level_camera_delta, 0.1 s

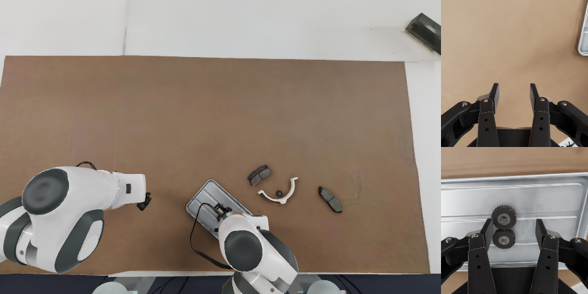R 48 735 -145, -1 100 -2, 72 -1 -69, 54. L -237 665 -50, 7 99 -7, 75 -10 -65, 45. Camera 764, 2 99 13, 100 -2 0

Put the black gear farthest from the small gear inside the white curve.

R491510509502501499499 L500500500500500500499
